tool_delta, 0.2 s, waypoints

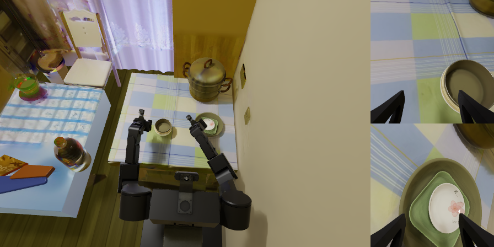R 126 1222 775, 16 69 70, 74 -56 38, 58. L -220 1145 750, 22 60 77, 97 -8 -22, 60. Camera 1317, 2 84 54, 100 -3 0

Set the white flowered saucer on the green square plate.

R497505496499502502502 L500500500500500500501
